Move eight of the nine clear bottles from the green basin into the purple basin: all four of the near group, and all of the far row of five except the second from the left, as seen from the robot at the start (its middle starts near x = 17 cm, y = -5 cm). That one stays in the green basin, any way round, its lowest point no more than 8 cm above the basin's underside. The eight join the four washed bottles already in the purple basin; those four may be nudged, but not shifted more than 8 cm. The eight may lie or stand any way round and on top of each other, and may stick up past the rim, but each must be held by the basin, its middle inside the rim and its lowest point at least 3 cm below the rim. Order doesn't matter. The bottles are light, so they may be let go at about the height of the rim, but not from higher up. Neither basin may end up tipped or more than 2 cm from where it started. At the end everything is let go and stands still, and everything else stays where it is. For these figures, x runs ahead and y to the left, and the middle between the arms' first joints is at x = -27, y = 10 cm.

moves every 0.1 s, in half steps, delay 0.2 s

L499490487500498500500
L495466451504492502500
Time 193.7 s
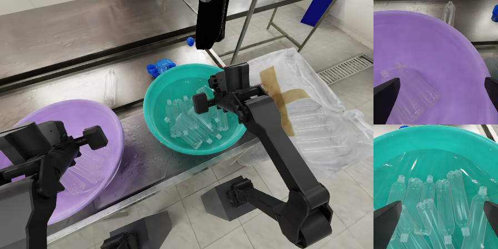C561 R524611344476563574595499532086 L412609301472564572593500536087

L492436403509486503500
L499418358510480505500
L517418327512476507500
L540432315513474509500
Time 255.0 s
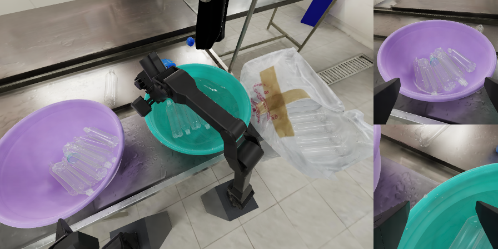C561 R468621350451574546565497576069 L428586237444546569578501562086

R699516517486540490500
R671514499487536491500
R637512488490530495500
R599510484491520497500
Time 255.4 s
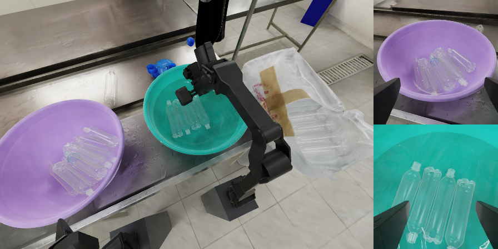C561 R510623358471582550584497554069 L428586237444546569578501562086

R559506488494512499500
R522502493
R503502498
hold
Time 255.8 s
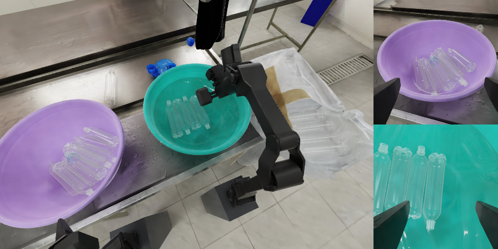C561 R528625355479585549590497543069 L428586237444546569578501562086

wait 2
R498508504
R491532515500502500500
R484566527502506499500
R478596533502508499500
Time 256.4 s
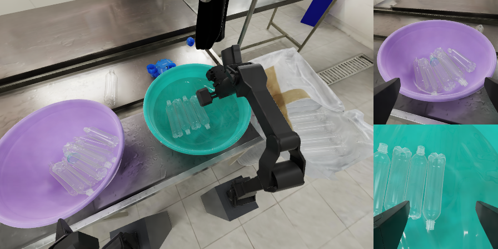C561 R528626355479585549590497543069 L428586237444546569578501562086

R477610527502510499500
R476612518500510500500
R479604509501508502500
R487584501503508501500
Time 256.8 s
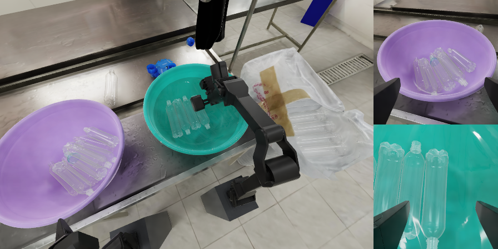C561 R523644361482584551592497538069 L428586237444546569578501562086

R493552497
R498520497
R500504500
hold
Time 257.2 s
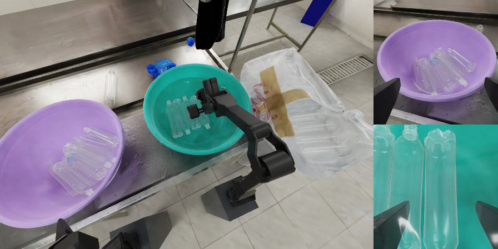C561 R521659361485584553594496533069 L428586237444546569578501562086

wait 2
R499512503496500498494
R497524507493500497494
R499526506493500497493
R499526506496500498493
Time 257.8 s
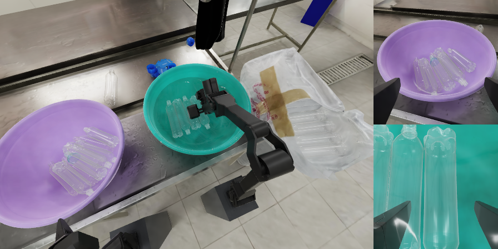C561 R521660361485584552594496533063 L428586237444546569578501562086

R497526507496498498491
R498518504
R499518503
R498520504
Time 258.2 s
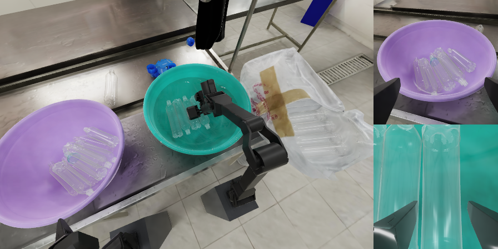C561 R521665362486586549594496534052 L428586237444546569578501562086

R498524504
R498522504
R498524504
R498528504
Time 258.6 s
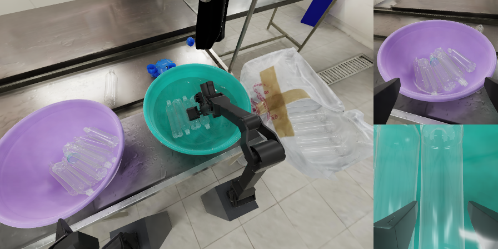C561 R520669363486586549594496534052 L428586237444546569578501562086

R498520501500500500494
R500510500500500500494
R499504498500500500488
R500504500500500500488
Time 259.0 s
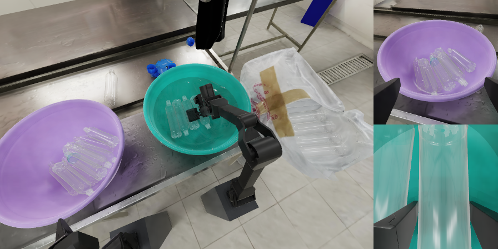C561 R520673364486586549594495534050 L428586237444546569578501562086

R500488493499500498488
R501470490499498498488
R491436482504496495494
R480406477509492492494
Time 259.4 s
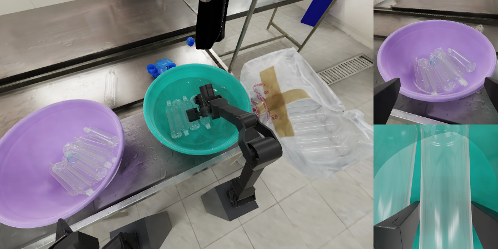C561 R520671363486586549594496534046 L428586237444546569578501562086

R465398472513488487494
R457400471514488484504
R451404472514488484500
R447406473514488484500
